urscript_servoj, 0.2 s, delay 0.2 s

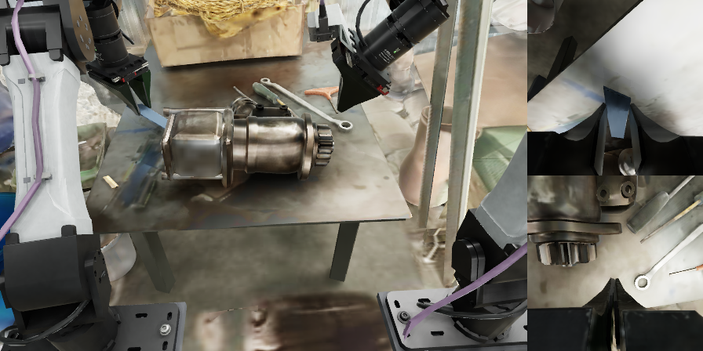R joints 5 94 68 -48 -38 -78, 333 -125 103, 17 63 -76, 99 -8 15, 0. L joints 7 142 130 -76 1 -43, 462 264 38, 4 -1 -100, 77 -64 4, 24. Camera -181 24 428, 73 -2 -69, -5 -100 -2
servoj([0.0790, 1.6345, 1.1900, -0.8447, -0.6617, -1.3679]) # right
rq_move(255) # right
servoj([0.1286, 2.4823, 2.2643, -1.3228, 0.0191, -0.7513]) # left
rq_move(184) # left

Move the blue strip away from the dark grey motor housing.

servoj([0.1477, 2.4046, 2.2016, -1.2706, 0.0495, -1.1521]) # left
rq_move(255) # left
